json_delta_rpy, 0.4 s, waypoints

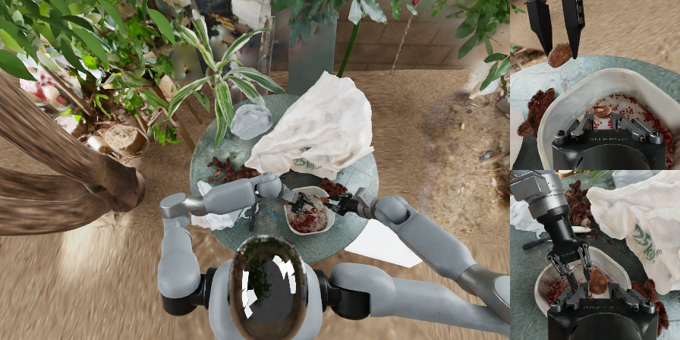R 341 -254 198, 37 50 -79, 80 -60 0, 30. L 335 -216 85, -10 -70 -71, -89 39 -25, 28. Camera -19 13 1313, 41 2 -91, 2 -100 -2

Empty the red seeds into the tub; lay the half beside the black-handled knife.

{"right": {"position": {"x": 0.3, "y": -0.8, "z": -0.7}, "rotation": {"roll": 0.0, "pitch": 0.0, "yaw": 0.3}, "grip": 0.23}, "left": {"position": {"x": -0.9, "y": 50.0, "z": 40.0}, "rotation": {"roll": -1.3, "pitch": 3.5, "yaw": 4.6}, "grip": 0.21}}
